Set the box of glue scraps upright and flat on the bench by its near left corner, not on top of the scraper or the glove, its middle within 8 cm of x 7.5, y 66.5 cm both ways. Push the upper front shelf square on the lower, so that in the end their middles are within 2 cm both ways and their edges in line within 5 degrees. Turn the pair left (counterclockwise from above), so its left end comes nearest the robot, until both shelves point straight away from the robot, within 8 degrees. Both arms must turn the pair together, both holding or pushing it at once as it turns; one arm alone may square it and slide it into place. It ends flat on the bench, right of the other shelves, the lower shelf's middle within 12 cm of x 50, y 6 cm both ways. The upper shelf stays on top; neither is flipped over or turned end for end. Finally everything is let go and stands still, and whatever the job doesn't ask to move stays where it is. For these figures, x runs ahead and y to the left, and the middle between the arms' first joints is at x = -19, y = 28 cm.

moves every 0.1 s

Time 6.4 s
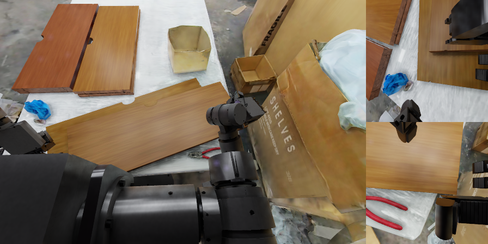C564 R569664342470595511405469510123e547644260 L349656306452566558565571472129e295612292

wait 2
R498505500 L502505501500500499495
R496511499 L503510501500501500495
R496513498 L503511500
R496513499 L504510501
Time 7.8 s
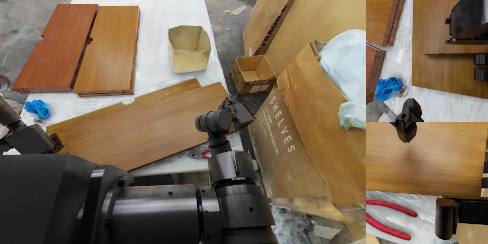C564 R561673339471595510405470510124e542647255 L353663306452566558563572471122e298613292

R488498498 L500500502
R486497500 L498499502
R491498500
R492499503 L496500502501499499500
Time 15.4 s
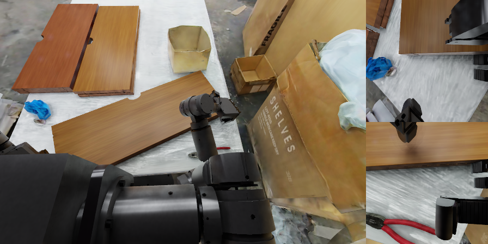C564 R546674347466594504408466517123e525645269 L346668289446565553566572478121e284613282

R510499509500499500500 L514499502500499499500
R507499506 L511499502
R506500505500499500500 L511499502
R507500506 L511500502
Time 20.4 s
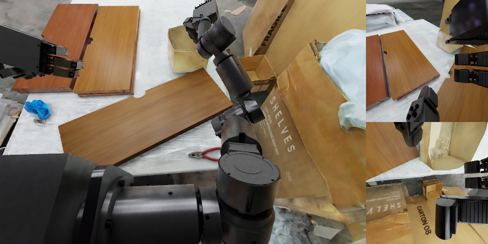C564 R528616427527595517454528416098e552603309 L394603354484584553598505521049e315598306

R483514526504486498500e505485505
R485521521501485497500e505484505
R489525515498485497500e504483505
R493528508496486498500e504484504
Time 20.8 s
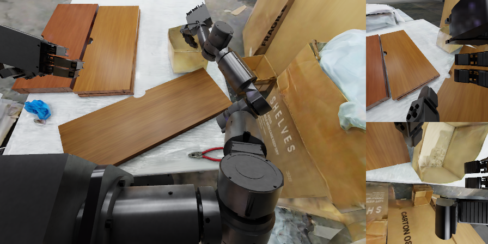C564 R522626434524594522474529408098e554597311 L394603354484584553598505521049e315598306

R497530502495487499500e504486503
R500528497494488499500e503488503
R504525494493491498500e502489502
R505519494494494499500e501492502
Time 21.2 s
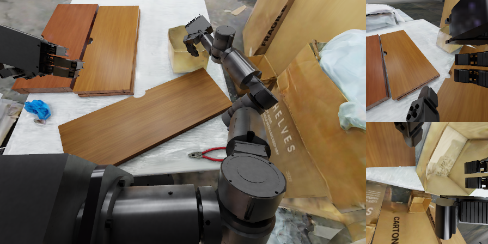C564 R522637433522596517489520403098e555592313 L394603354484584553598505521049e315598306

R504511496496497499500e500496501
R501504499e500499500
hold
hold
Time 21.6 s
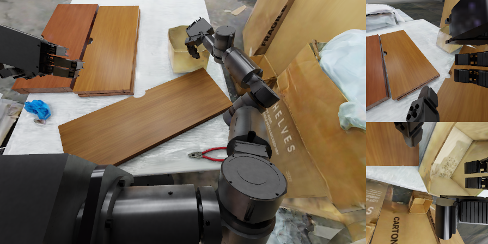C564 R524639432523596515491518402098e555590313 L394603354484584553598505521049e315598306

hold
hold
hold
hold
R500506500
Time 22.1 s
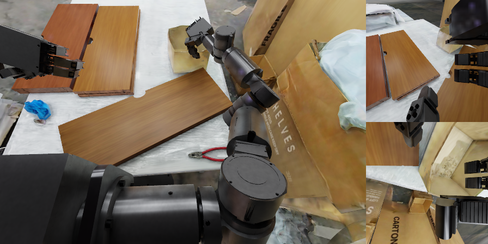C564 R524639432523596515491518402098e555591313 L394603354484584553598505521049e315598306

R499512500
R499514500
R499514500500501501500
R500513500
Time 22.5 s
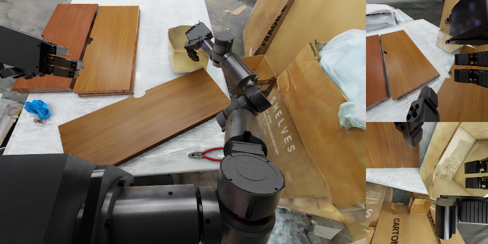C564 R523645433523596515490518402098e552596312 L394603354484584553598505521049e315598306

R499514500
R499510500
R499510500500501500464
R499513500500501500464
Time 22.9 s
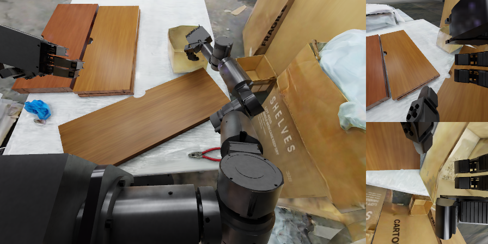C564 R523650433523596515489518402057e549600312 L394603354484584553598505521049e315598306

R499514500500500500506
R498514500
R498514500500501500500
R498514500
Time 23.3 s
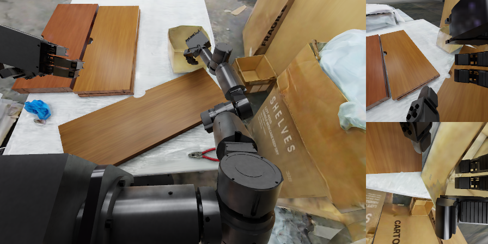C564 R523656433524596515488518402060e543604312 L394603354484584553598505521049e315598306

R498510500
R498504500500500501460
R499500500500500501460
R500500500500500500486
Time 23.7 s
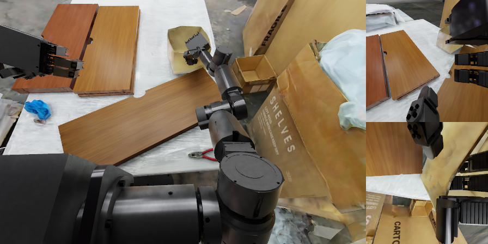C564 R523658433523596515488519402011e540604312 L394603354484584553598505521049e315598306

R500500500500500500481
hold
hold
hold
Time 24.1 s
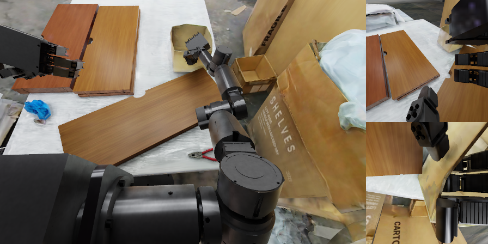C564 R523658433523596515488519402001e541604312 L394603354484584553598505521049e315598306

R500480500500502499500
R496480497
R496477492500502500500
R489464489499503500500
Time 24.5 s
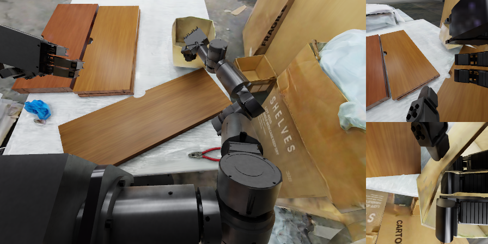C564 R520648431524596514485518403000e551599311 L394603354484584553598505521049e315598306

R485459486500504499500
R480464482500503500500
R476466480500503500500
R473469478500504500500
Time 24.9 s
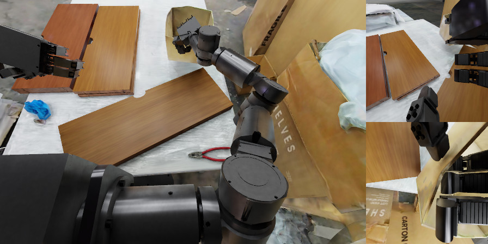C564 R511632423525596513480518404000e558586313 L394603354484584553598505521049e315598306

R472470478500503501500
R470473477500503501500e495503502
R469475476500503500500e490511503
R466476474499503501500
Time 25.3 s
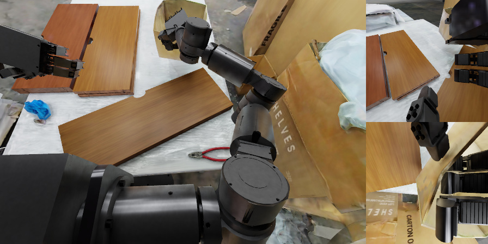C564 R498620412526596512476518405000e555586314 L394603354484584553598505521049e315598306

R466476474499503501500
R467474475499503500500
R465474474499503501500e462526507
R477488485
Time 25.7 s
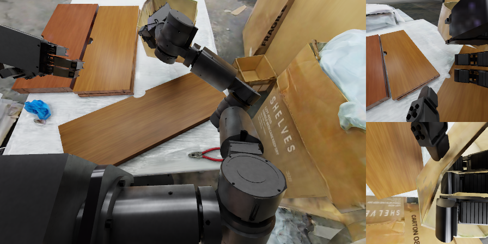C564 R484610401526596510472518406000e544594316 L394603354484584553598505521049e315598306

R495498497
hold
hold
hold
R495505496499499499500e497504500
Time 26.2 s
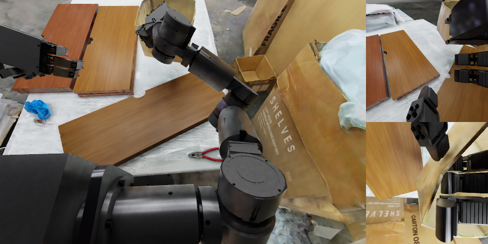C564 R484609401526596510472518406000e542595316 L394603354484584553598505521049e315598306

R480520484498494497500e492516497
R461538468496488495500e485532493
R447549452494484494500e478544487
R438550437494481495500e472553480
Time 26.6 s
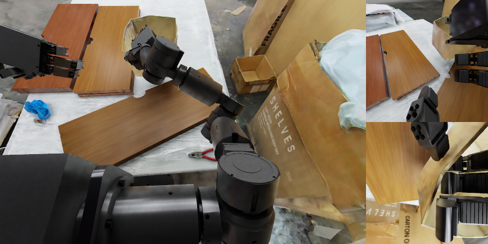C564 R467626384532594511492514401000e536609311 L394603354484584553598505521049e315598306

R435545426495480498500e469558470
R439534421495481501500e467556462
R447522421495482503500e467552455
R458509428496486506500e469545451
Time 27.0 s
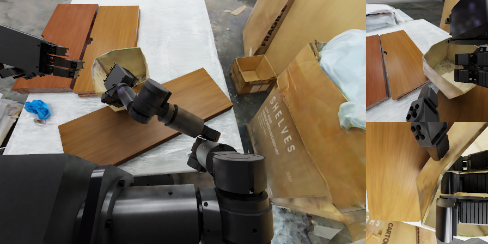C564 R443638349529595514521508403000e523632295 L394603354484584553598505521049e315598306

R470500440497490508500e472535452
R481494453497493508500e477526457
R489495467497496506500e482517466
R495496482498498504500e490509480
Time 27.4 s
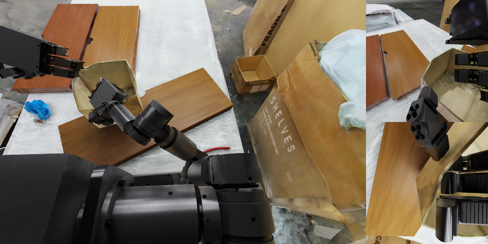C564 R436636331518598513529507405000e514642278 L394603354484584553598505521049e315598306

R498499493e497503492
hold
hold
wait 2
L499517501e495510496
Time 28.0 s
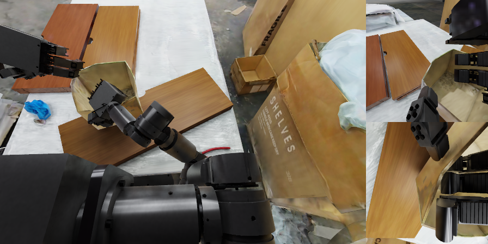C564 R436636330517598512529506405000e513643277 L394604354485583553598505521049e314600305

L496556501e486531484
L494584496e479544474
L495569492e483534477
L496530494e493515489
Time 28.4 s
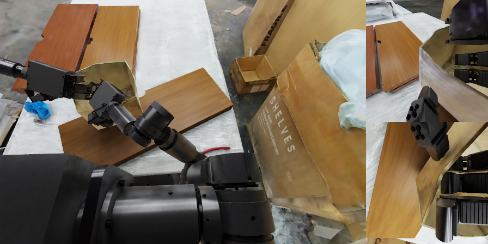C564 R436636330517598512529506405000e513643277 L392631352484584553598506520049e308612297

L499505499
hold
hold
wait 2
R500504500 L502506500
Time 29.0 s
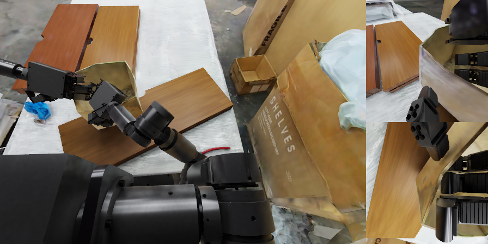C564 R436636330517598512529507405000e514643276 L392632352484583553598505521049e308613297

R500508500 L503512501
R500510500501500501500e499508480 L504513502
R500510500e497509475 L504513502500501500500
R500509499 L503511501
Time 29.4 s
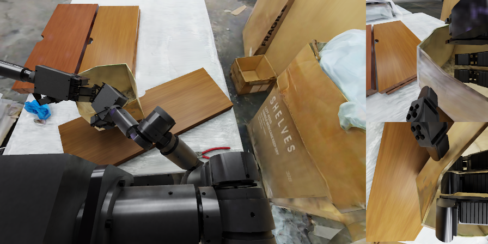C564 R436640330516598513530508405000e514646269 L394637353485583553598505520049e310615296

R500508499 L503511500
R500509500 L504512501
R500510500501500501500e499505481 L504513501
R500510500e497506478 L504513501
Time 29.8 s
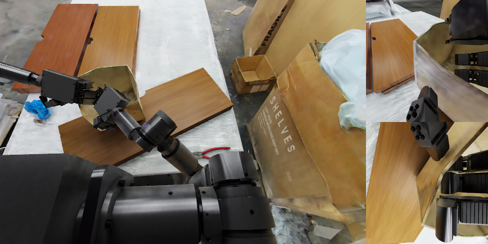C564 R436644331516598514529509405000e515647265 L395642353485583553598505520049e311617295

R499509498 L503511501
R499503499500500500537 L502505501500500500460
R500500500500500500537 L501501500500500500460
R500500500500500500517 L500500500500500499496
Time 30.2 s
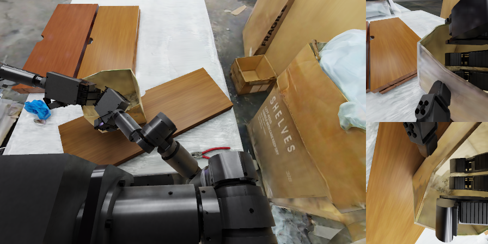C564 R436645330515598514529509405034e515648262 L396644354485583553598505519004e312618295

L500500500500500499491
hold
hold
hold
R500476500 L500488500
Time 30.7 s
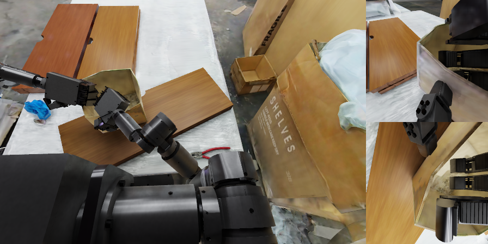C564 R436643330516598514529509405035e514647263 L396644353485584553598505520000e312617295

R500452500 L500475500
R500449501504500504500 L500473501
R502454502507500507500e481495501 L500476501
R505451504509500508513e483495500 L498473500
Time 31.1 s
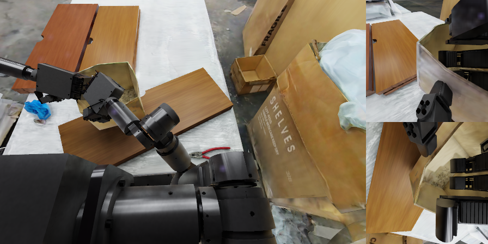C564 R437622331509597521529518406039e504644269 L396633353485584552598505520000e311613298

R507447505509500509513 L496470498
R516452510509500508530 L483466492
R522457515508500507526 L471462487
R526463518507500506529 L464463484
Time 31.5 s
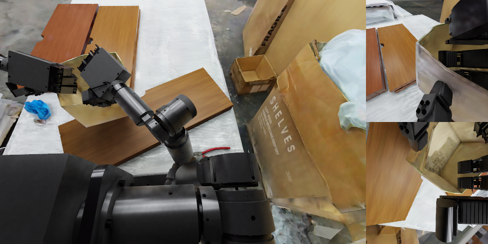C564 R444602337498594533525532409077e507639278 L387618349485584552598505520000e304608299

R529467519506500505521 L462465482
R530470520506500505539 L460467482
R530470520506500505533e640438574 L459469481
R535471523508501501512e635418552 L458471481
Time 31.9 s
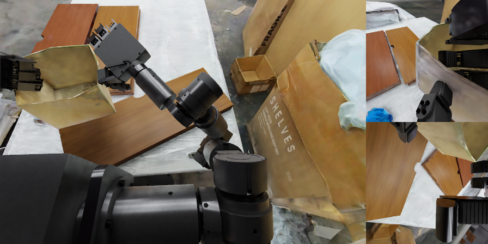C564 R456589345487592538522540411121e537626299 L370604340486584552598504520000e292602296

R537469524508501501500e605419520 L458470481
R522483515506501499500 L476483489
R507497504502501498500 L494496498
hold
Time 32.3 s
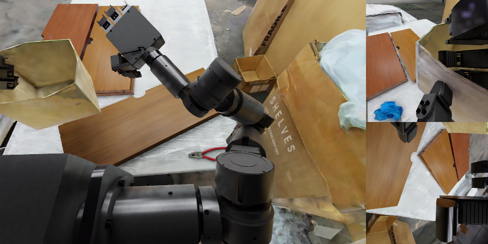C564 R463583350488589544521545413121e559608304 L362597336486584553598504520000e285599294

hold
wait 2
L499501500e500501500
L496504501499500499500e499505498
L491509502498500498500e498511494
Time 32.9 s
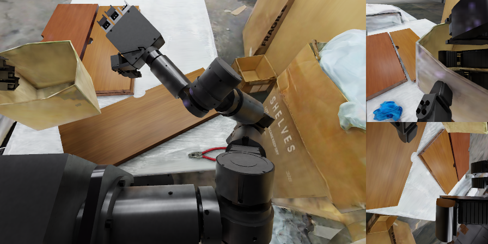C564 R463583350488589544521545413121e559608304 L361598336487584553598504520000e285601293

L486514502498499497500e497517490
L481519501497498496500e495522486
L476523500497498495500e494525482
L471527499497498495500e493526478
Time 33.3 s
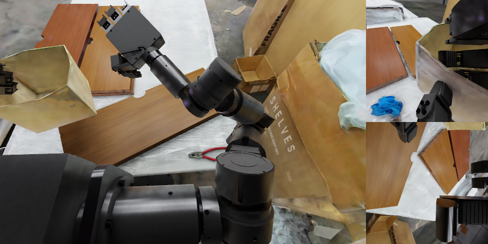C564 R463583350488589544521545413121e559608304 L352607336491586550598498522000e283610286

L467532496497497495500e492527474
L464535493497496495500e491528470
L461538488497496496500e490526467
L458538483498496498500e489523464
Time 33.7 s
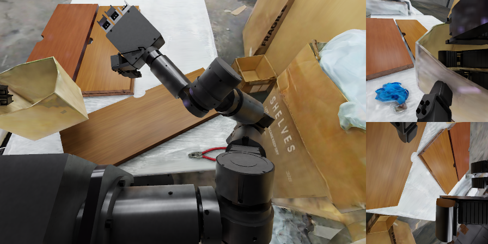C564 R463583350488589544521545413121e559608304 L336621332494588547596492527000e279620273

L456538479498496499500e489520462
L456536474499496500500e488516460
L457534469499497501500e488512458
L458531466500498502500e488508459
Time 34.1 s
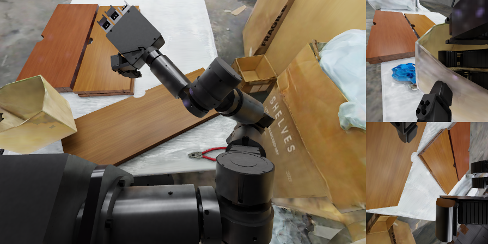C564 R463583350488589544521545413121e559608304 L318636320492588547595492532000e275627256

L460526464501498503500e489505460
L463521463500499504500e489501462
L466517463500501504500e489497466
L470512465501502505500e490495469
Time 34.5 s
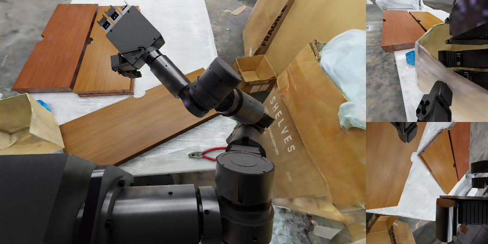C564 R463583350488589544521545413121e559608304 L303644304487586549595497532000e271627241

L474508467501502505500e492494471
L479505470501502504500e493493475
L483504474501502503500e494493479
L487502480501502503500e495494484
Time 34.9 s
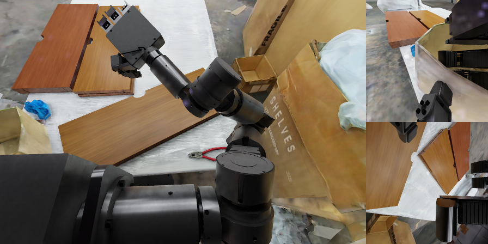C564 R463583350488589544521545413121e559608304 L295646292483584551596502529000e268624231

L491501485500502502500e496495489
L495500492e498497494
L498500497e499499498
hold
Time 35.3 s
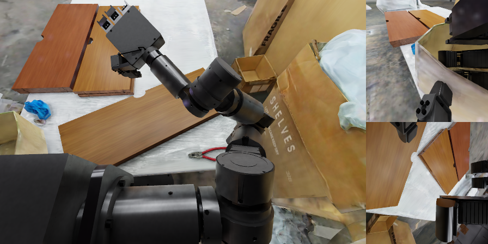C564 R463583350488589544521545413121e559608304 L293646289483584551596503527000e267623228

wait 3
L500506499
L500512500
L500514500e494491490
L500514500e492487488
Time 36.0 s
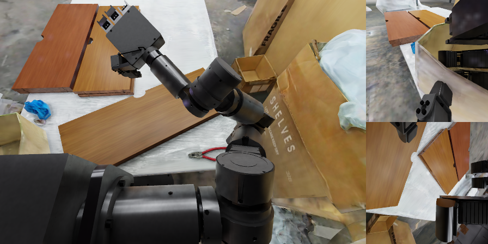C564 R463583350488589544521545413121e559608304 L293650290483584552596502527000e267621226

L500515498
L500514499
L499511500
L499506500500500501540e494490494
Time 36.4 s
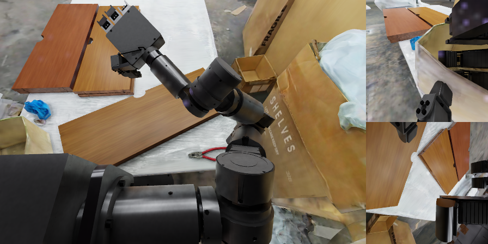C564 R463583350488589544521545413121e559608304 L292655289483584552596503527010e266620224

L500502500500500501540e493490494
L500501499499500500521
L500500499500500500506
hold
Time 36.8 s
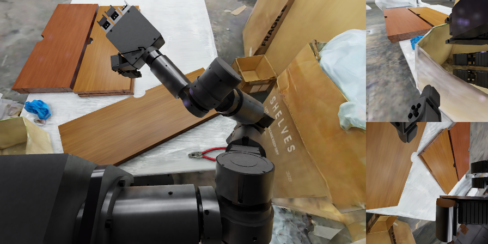C564 R463583350488589544521545413121e559608304 L292656290483584552596503527040e265618223

hold
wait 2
L501479502
L502458503
L505452508
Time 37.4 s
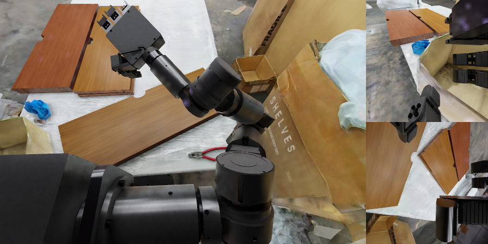C564 R463583350488589544521545413121e559608304 L293644290482585550596503528040e263616226

L508453511
L512455515501500500540
L514457519501500500540
L517461523501501500540e495491535
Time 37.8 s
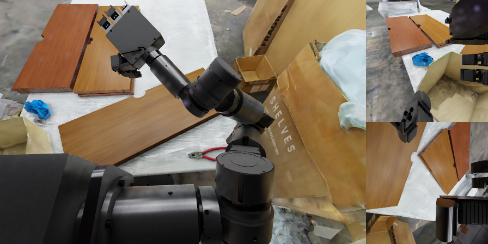C564 R463583350488589544521545413121e559608304 L298626298482585550596503528086e259611235

L519463527501501500540e496488537
L521465531502500500528
L523470531501500500511
L513484517
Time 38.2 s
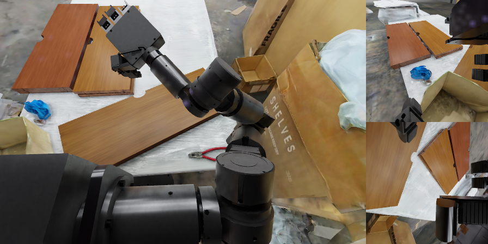C564 R463583350488589544521545413121e559608304 L306612310482584552596503528120e256603247

L503496504
hold
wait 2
R500501502e499502500
R502504505499503501500e495506499
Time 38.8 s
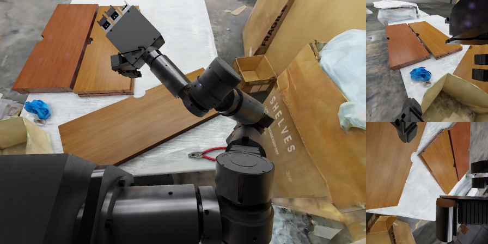C564 R463584351488589543520545413121e559609304 L307611311483584552596503528121e255602248

R504509509497506502500e490512499
R506513513496508503500e485517497
R508517515495511505500e481522496
R510522516493514506500e476526494
